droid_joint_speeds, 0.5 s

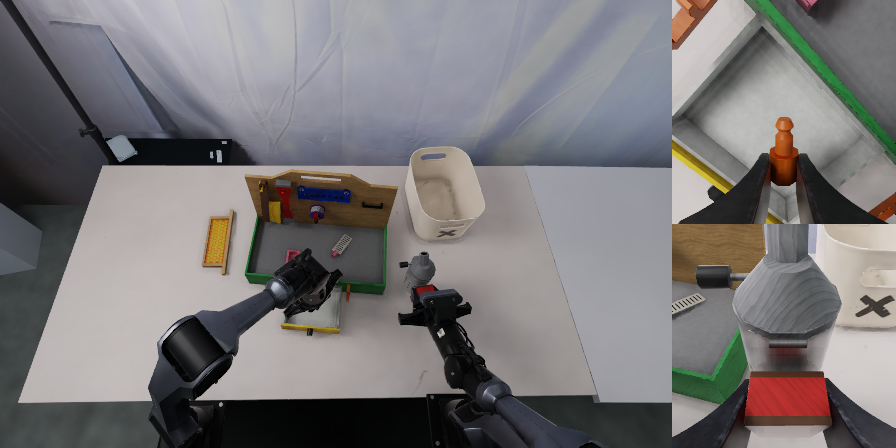R joints 23 67 -7 26 -25 -16, 269 -234 137, 86 13 -50, 14 -99 -1, 40. L joints -45 113 -77 1 58 -85, 269 28 77, 4 -2 -100, 62 -78 4, 16. Camera -7 -1 988, 48 -3 -88, -2 -100 2

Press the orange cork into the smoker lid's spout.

[0.00, 0.00, 0.00, 0.00, 0.00, 0.00, 1.00, -0.10, -0.09, 0.02, 0.16, -0.13, 0.46, 1.00]
